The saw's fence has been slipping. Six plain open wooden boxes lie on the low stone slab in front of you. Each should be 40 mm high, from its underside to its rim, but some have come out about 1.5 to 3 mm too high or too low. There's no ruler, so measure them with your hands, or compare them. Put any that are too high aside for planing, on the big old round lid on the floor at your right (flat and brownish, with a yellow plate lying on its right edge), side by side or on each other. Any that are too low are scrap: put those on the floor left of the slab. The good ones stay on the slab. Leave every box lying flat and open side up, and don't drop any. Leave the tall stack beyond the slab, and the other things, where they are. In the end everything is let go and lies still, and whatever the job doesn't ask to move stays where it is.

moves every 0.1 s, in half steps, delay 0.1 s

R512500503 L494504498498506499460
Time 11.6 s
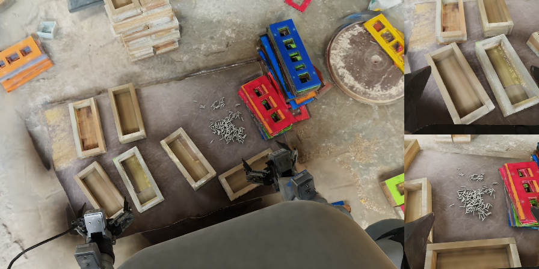C573 R536745316463560571588500547102e608666190 L437747283487561578598499517102e457668140

R521500508499498502500 L491506496498512501460
R538502512 L474514489495530503460
R550502515 L467522485492544500460e368478506
R541504511 L446526484490552506460e347472522
R527502507 L451526483490556506460
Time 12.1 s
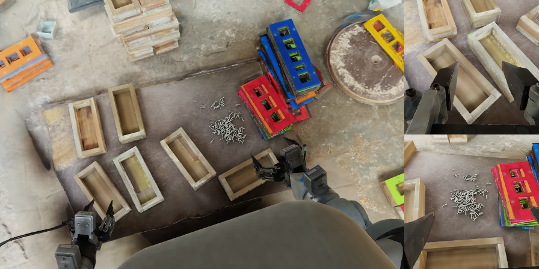C573 R544745319461559571588501548102e611665191 L433751280512565575599499486032e437664143

R514502502e513494507 L445532479488554505468
R508502500 L445534481490554508482
R502504499 L448550484492552508500
L453566481490548508500
L465578484493532504500
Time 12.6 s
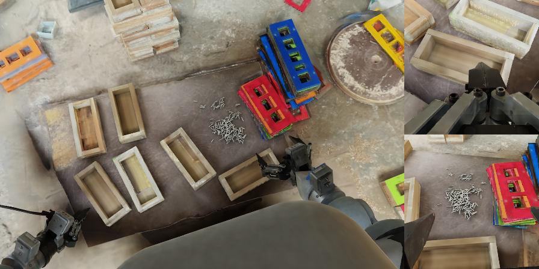C573 R546745319461560570588501548102e612664192 L423762275542572556580500440000e409661156

L475580493497518503500
L491564494496506501500
L496540499
L498516501
L500506500
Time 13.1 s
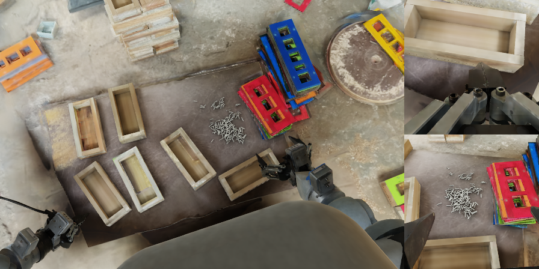C573 R546745319461560570588501548102e612664192 L420774274545573551575500434000e405666165

hold
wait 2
L502506501
L504512501
L504510501
L502510501
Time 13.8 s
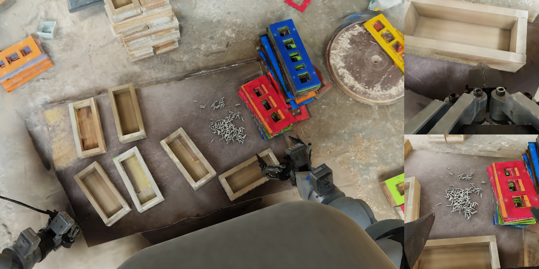C573 R546745319461560570588501548102e612664192 L420776274545573551575500434000e406668165

L499512502
L500512500
L498512499
L498514499
L500510500
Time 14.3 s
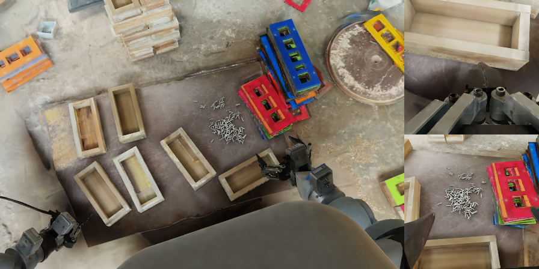C573 R546745319461560570588501548102e612664192 L420779274545573551575500434000e407669166

L499510502
L498512501
L498510499
L498512499
L499514502
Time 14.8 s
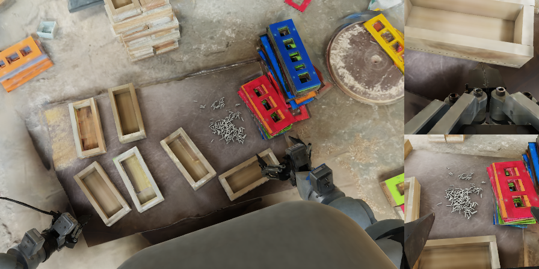C573 R546745319461560570588501548102e612664192 L420782274545573551575500434000e408671168

L500512500
L500510500
L498512501
L499510502
L498512501
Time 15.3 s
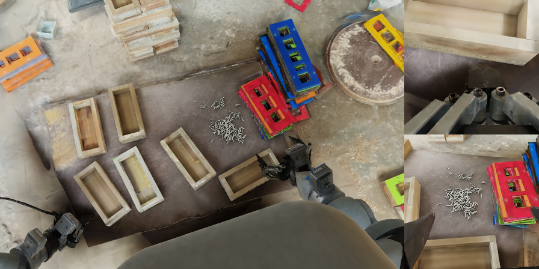C573 R546745319461560570588501548102e612664192 L420785275545573551575500434000e409673169

L499514502
L498512499
L498508499
L498506501
L499506502
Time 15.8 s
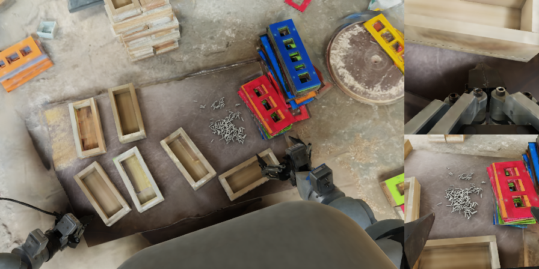C573 R546745319461560570588501548102e612664192 L420787275545573551575500434000e409674170

L500506500
L500506500
L500506500
L499506502
L499506502
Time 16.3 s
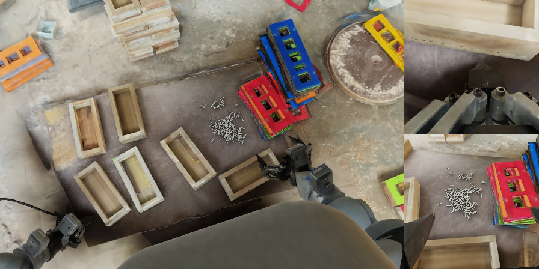C573 R546745319461560570588501548102e612664192 L420788274545573551575500434000e410675170

L499506502
L498506499
L499508498
L500500500
L500500500500500500500
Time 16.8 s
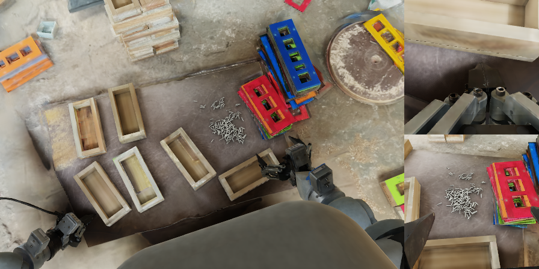C573 R546745319461560570588501548102e612664192 L420788275545573551575500434000e410676171

hold
hold
hold
L500504500
hold
hold
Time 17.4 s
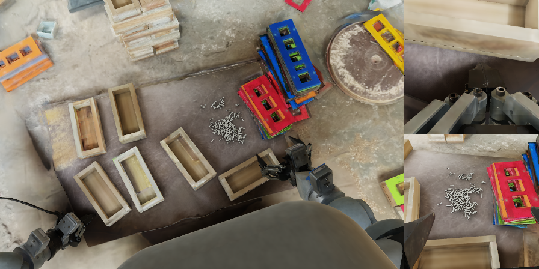C573 R546745319461560570588501548102e612664192 L420788276545573552575500434000e409675170

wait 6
L501484498
L501464496
L511432497
L526414495
L557444488
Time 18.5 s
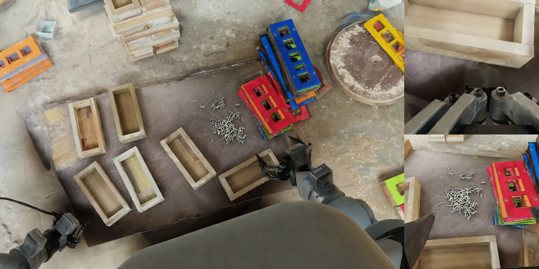C573 R546745319461560570588501548102e612664192 L423778274545573551575500434000e408671166

L575480481
L563504480
L540510488
L513508497
L504502499
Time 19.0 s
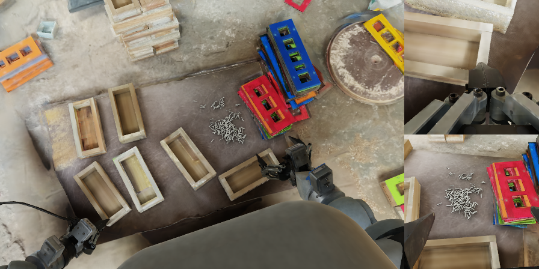C573 R546745319461560570588501548102e612664192 L435777271545573551575500434000e410667160

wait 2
L499502502
L500506500
L500508500
L500508500
L500506500
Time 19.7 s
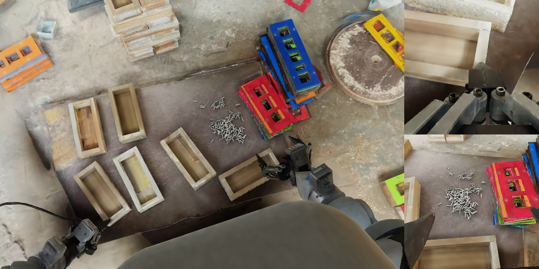C573 R546745319461560570588501548102e612664192 L434778271545573551575500434000e411668161

L502506501
L502506501
L500500500
hold
hold
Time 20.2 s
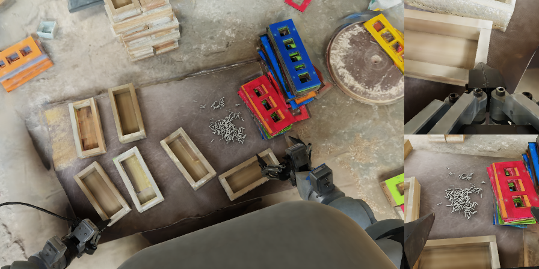C573 R546745319461560570588501548102e612664192 L435778271545573551575500434000e411669161

hold
L500502500
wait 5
L507486504
L513468506
L555462525
L592470545
L611486548
L596502544
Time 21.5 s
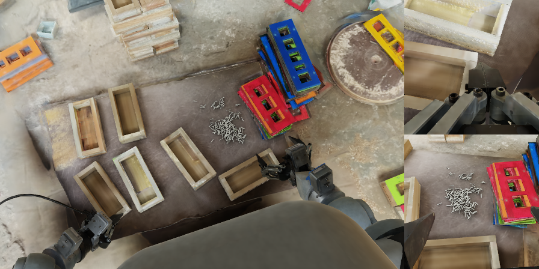C573 R546745319461560570588501548102e612664192 L449774277545574551575500434000e414671161

L559514528
L533516517
L507514506
L501504502
hold
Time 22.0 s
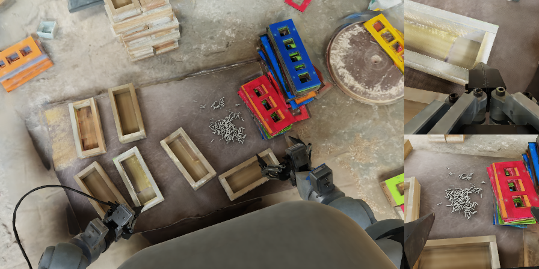C573 R546745319461560570588501548102e612664192 L458777280545573551575500434000e418677163

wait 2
L500502500
L500506500
L501508498
L502506501
L502506501
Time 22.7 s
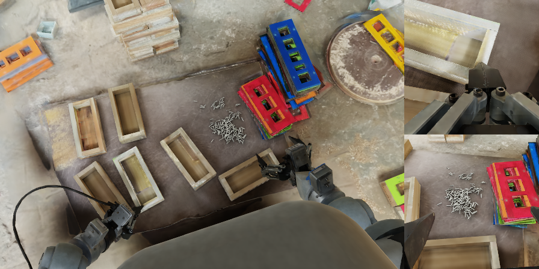C573 R546745319461560570588501548102e612664192 L457778281545573551575500434000e418677164

L500500500
L500500500
hold
hold
hold
L500502500
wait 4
L498488501
L495474505
L470462534
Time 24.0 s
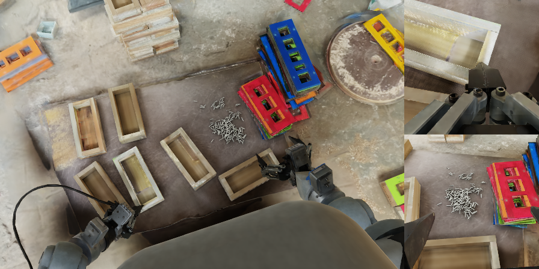C573 R546745319461560570588501548102e612664192 L457776281545573551575500434000e417678166

L447460560
L421470589
L410488596
L405496599
L406496597
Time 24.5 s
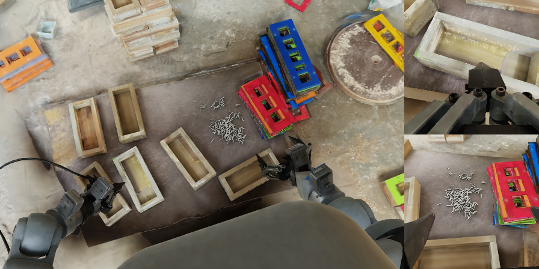C573 R546745319461560570588501548102e612664192 L440771301546573551575500433000e412681179

L413498595
L415500593
L433518571
L448532555
L475538524
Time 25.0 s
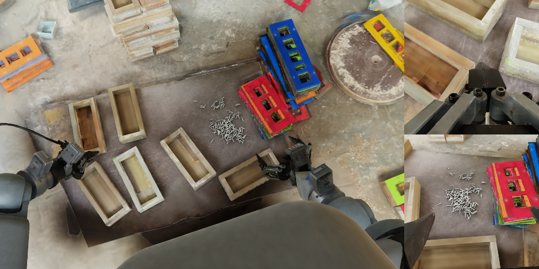C573 R546745319461560570588501548102e612664192 L422773321545573551575500434000e408685198

L487528509
L496516499
L500504500
hold
hold
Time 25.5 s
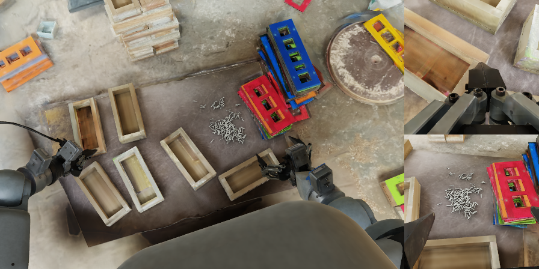C573 R546745319461560570588501548102e612664192 L420777322545573551575500434000e409687203

L501500504
L500504506
L499506504
L500506500
L501506498
L502506501
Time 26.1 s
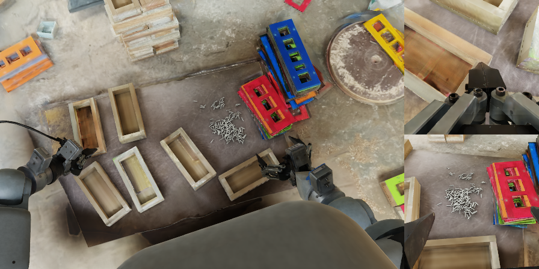C573 R546745319461560570588501548102e612664192 L420778323545573551575500434000e409687204

L500508500
L500506500
L500506500
L500506500
L500508500
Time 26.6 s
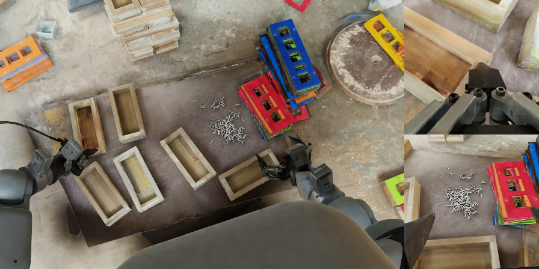C573 R546745319461560570588501548102e612664192 L420779323545573552575500434000e409687205

L500500500
L500500500
hold
hold
hold
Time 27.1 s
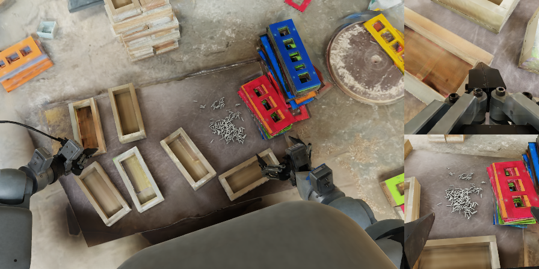C573 R546745319461560570588501548102e612664192 L420779323545573551575500434000e410688205

L500504500
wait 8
L506486500
L512470503
L550458524
L586454543
L622466555
L630480557
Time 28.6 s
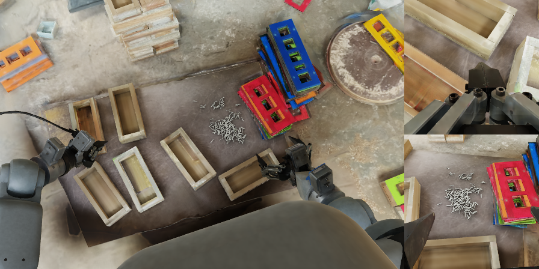C573 R546745319461560570588501548102e612664192 L435772330545574551575500434000e413690206

L609502548
L585516539
L542528520
L517528507
L498518501
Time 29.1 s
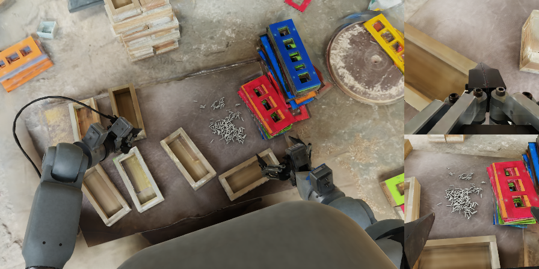C573 R546745319461560570588501548102e612664192 L453776338545573551575500434000e421695212

L498506501
hold
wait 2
L502500501
L502504501
L502506501
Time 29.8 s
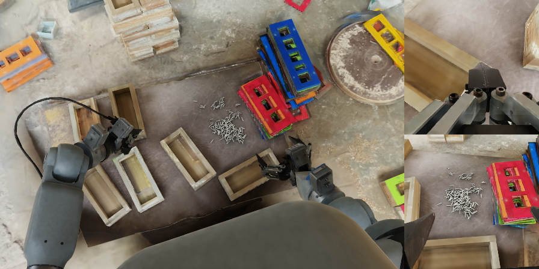C573 R546745319461560570588501548102e612664192 L453777338545573551575500434000e421695213

L500508500
L500508500
L500506500
L500508500
L501510498
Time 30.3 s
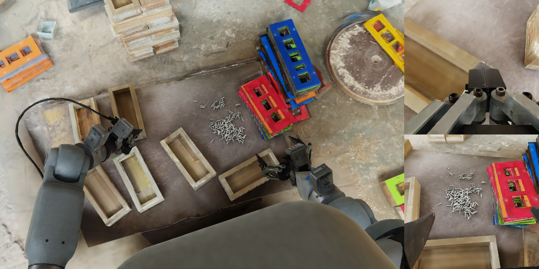C573 R546745319461560570588501548102e612664192 L453778339546572552575500434000e422695213

L500500500
hold
hold
hold
L500502500
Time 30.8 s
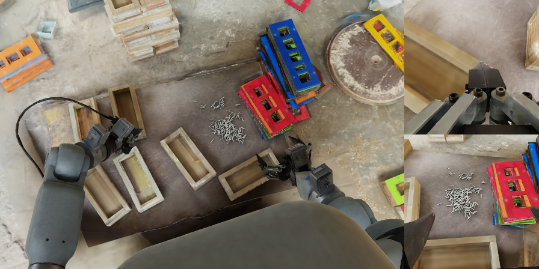C573 R546745319461560570588501548102e612664192 L453778339545573551575500434000e423696216

L500504500
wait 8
L513502512
L527500524
L560498553
L581494575
L585488578
L567494567
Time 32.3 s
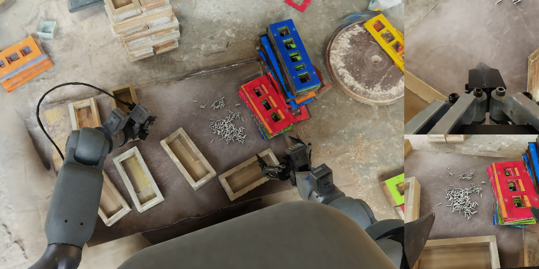C573 R546745319461560570588501548102e612664192 L470777354545573551575500434000e430697226

L540500544
L526500528
L506504510e492494514
L503500505e488494507
L494502498
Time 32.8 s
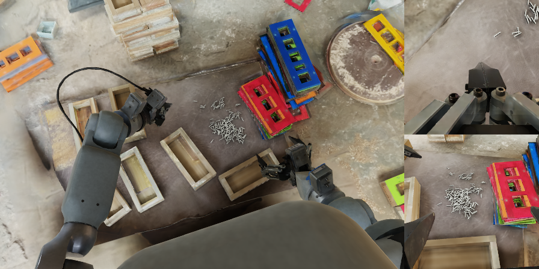C573 R546745319461560570588501548102e612664192 L476777359546573551575500434000e433697234

L496502501
L496502499
hold
hold
hold
hold
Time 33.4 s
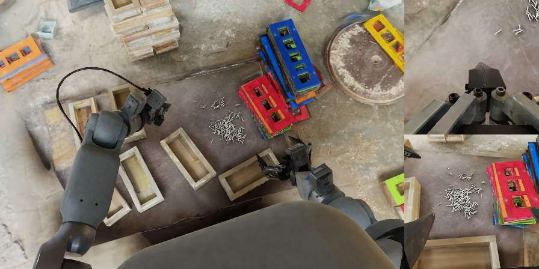C573 R546745319461560570588501548102e612664192 L475777359545573551575500434000e433697234

hold
L500504500
L499510502
L500514500
L504512501
L504512501e492494508
L504512501e487494509
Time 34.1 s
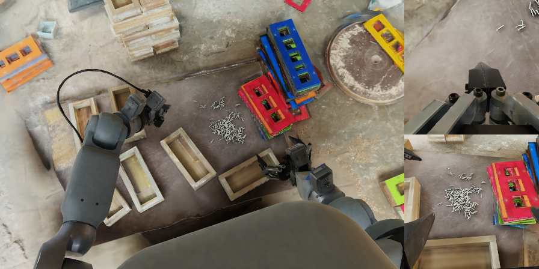C573 R546745319461560570588501548102e612664192 L475779359546572552575500434000e433697234

L496516499
L498516499
L500512500
L504510501
L503512503
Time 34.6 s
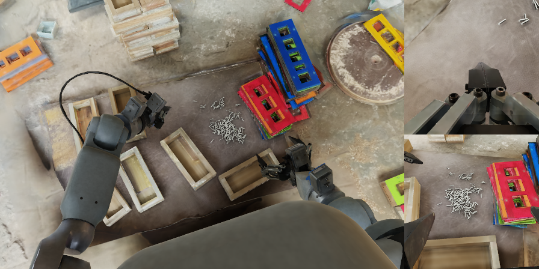C573 R546745319461560570588501548102e612664192 L474783359545573551575500434000e432696236

L503512503
L504512501e491494510
L502514501e489492511
L496514499
L496514499
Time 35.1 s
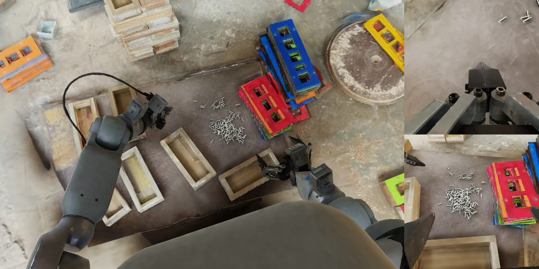C573 R546745319461560570588501548102e612664192 L475786359545573551575500434000e431695238

L499514502
L504512501
L504508501
L501506502
L503506503e491494510
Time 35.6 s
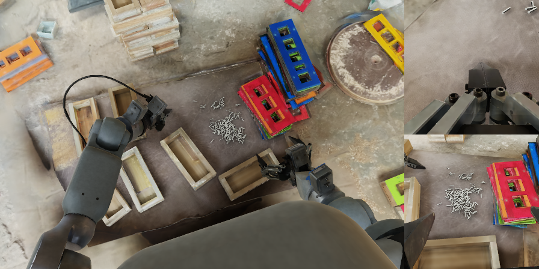C573 R546745319461560570588501548102e612664192 L474788359545573552575500434000e431695239

L500500500
L500500500500500500500
hold
L504500501
L504502501
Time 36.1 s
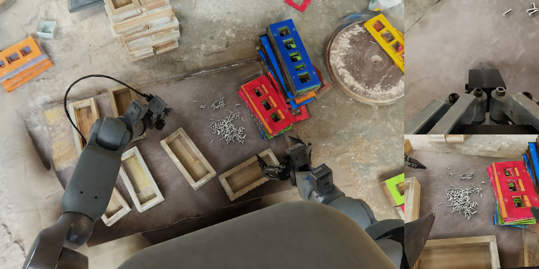C573 R546745319461560570588501548102e612664192 L475788360545572552575500434000e430694239

L504502501
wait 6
L501486498
L501468496
L513432483
L527406468
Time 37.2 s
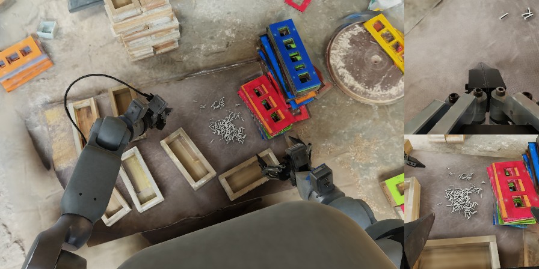C573 R546745319461560570588501548102e612664192 L476781356545574551576499435000e428695232

L557412441
L576428417
L588460393
L589476391
L588490387
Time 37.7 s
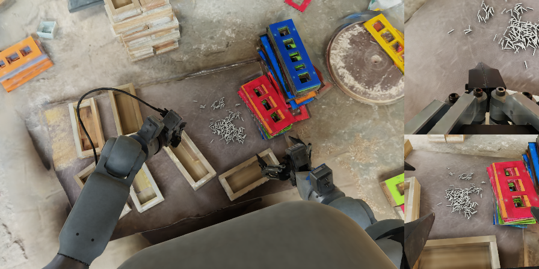C573 R546745319461560570588501548102e612664192 L492770336545573552576500435000e427697214

L588494387500502500500
L586500388
L585504390
L570516409
L558522429499502498500
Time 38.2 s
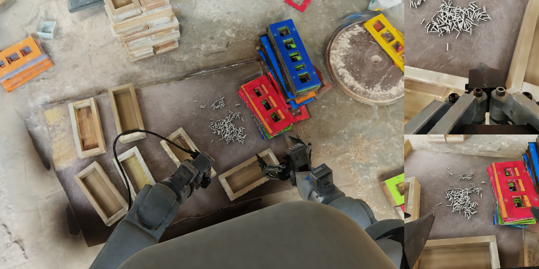C573 R546745319461560570588501548102e612664192 L511772309545573552575500434000e432698195

L533524461
L517524482
L501514496
L501504498
hold
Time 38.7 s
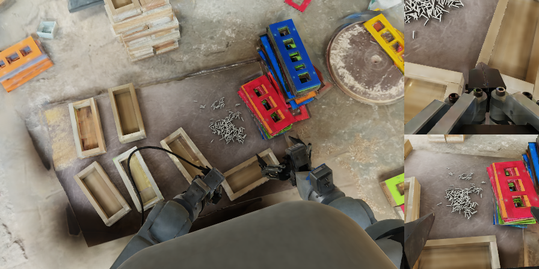C573 R546745319461560570588501548102e612664192 L516777304545573551575499434000e435698191

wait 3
L502500499
L503504497
L501506498
L501508498
L502508501
L502506501
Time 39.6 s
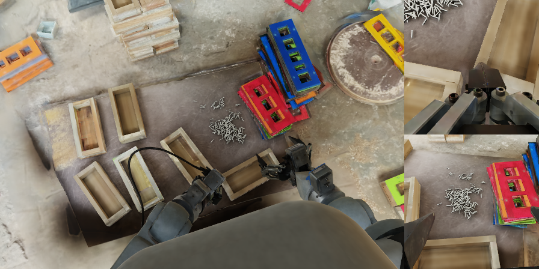C573 R546745319461560570588501548102e612664192 L516778304545573551575499434000e435698191

L500506500
L500508500
L500500500
L500500500
hold
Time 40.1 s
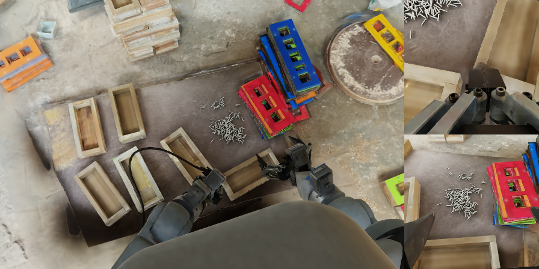C573 R546745319461560570588501548102e612664192 L516778304545573551575500434000e436698191

hold
hold
L500504500
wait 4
L496496493
L491490485
L482490468
L474494458
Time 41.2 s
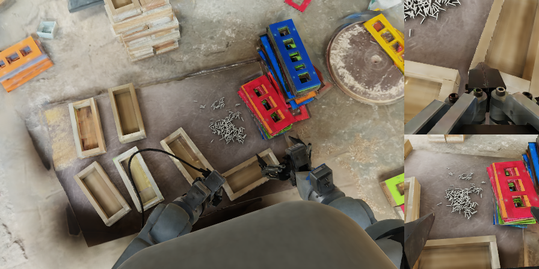C573 R546745319461560570588501548102e612664192 L514777300545573551575500434000e434697188

L480498466
L489498478
L494496492
L495498497
L496498501
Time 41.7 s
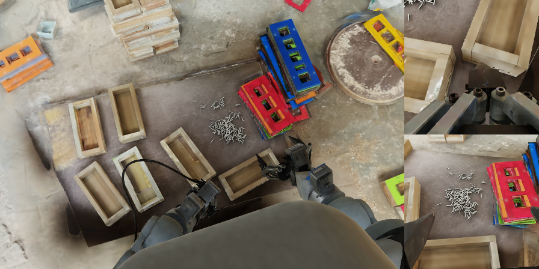C573 R546745319461560570588501548102e612664192 L512777295545573551575500434000e431695184

hold
hold
hold
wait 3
L500506500
L500512500
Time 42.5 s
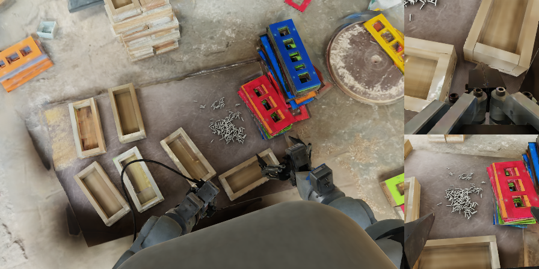C573 R546745319461560570588501548102e612664192 L512777295545573551575500434000e431695184

L500514500
L502512501
L503512503
L504512501
L504512501
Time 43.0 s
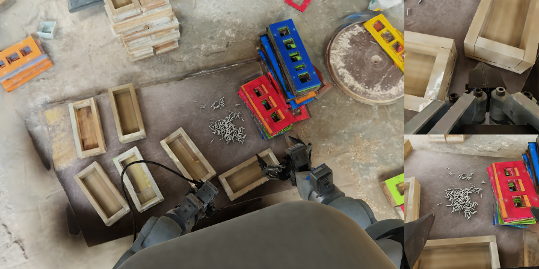C573 R546745319461560570588501548102e612664192 L511780296545573551575499434000e432695184

L504514501
L502514501
L502514501
L504514501
L504512501
